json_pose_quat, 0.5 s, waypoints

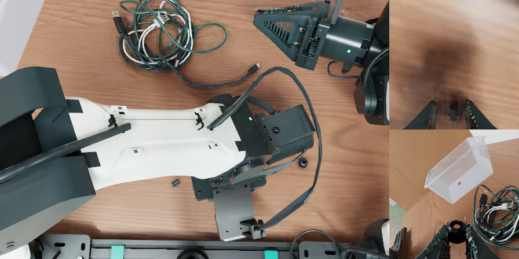R 319 -89 188, 34 94 -5, 76 -30 -58, 14. L 125 -45 18, 0 0 -100, -24 97 0, 25. Camera -8 -9 685, 32 2 -95, 3 -100 -1
{"right": {"position": [0.319, -0.089, 0.188], "rotation": [0.551, -0.691, -0.215, -0.416], "gripper": 0.014}, "left": {"position": [0.125, -0.045, 0.018], "rotation": [0.000, -0.121, 0.993, -0.002], "gripper": 0.025}}

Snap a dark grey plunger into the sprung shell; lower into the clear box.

{"right": {"gripper": 0.007}, "left": {"position": [0.124, -0.043, 0.012], "rotation": [-0.003, -0.126, 0.992, 0.009], "gripper": 0.024}}
